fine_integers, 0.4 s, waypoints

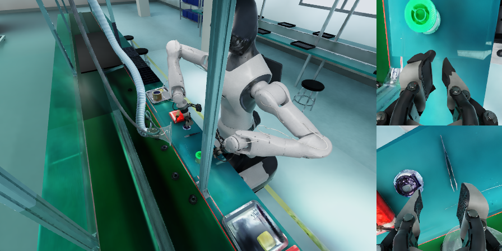R 224 -167 112, -28 21 -94, 41 91 8, 49. L 241 179 144, 12 -49 -86, -99 -4 -12, 8. Camera 693 667 985, -35 -64 -69, -88 48 0
22393,-16714,11213,-5675,-27527,-2169,4874,24125,17879,14362,19840,-19707,6519,770

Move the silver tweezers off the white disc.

21631,-15024,10633,-3875,-27943,-1173,3985,24165,14940,14446,19013,-20349,6638,0
